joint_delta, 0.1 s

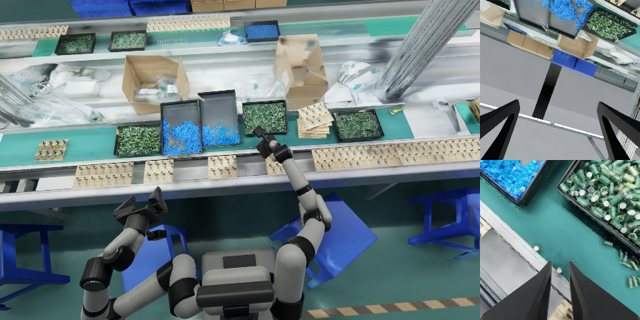R joints -35 30 -21 -96 17 62 -36, 609 -143 22, 47 41 -78, 66 -75 1, 20. L joints 33 75 126 -134 22 -47 -84, 279 256 376, 92 1 -39, -14 94 -32, 90. Camera 38 -25 1090, 43 -2 -90, -7 -100 -2

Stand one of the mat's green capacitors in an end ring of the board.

R498501497502499496496483 L500500500500500500500499
